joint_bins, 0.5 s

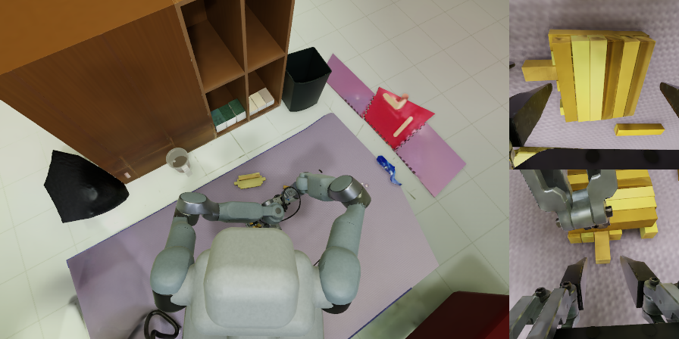R joints 1 69 -107 53 40 32 -36, 340 -69 35, -32 56 -76, 87 49 0, 35. L joints 17 -82 74 -77 44 29 80, 294 6 47, 8 27 -96, -55 82 18, 101. Camera 30 -10 1505, 35 1 -94, 2 -100 -1

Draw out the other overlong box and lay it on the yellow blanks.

116 132 142 122 117 122 128 59 129 127 133 133 124 129 120 255
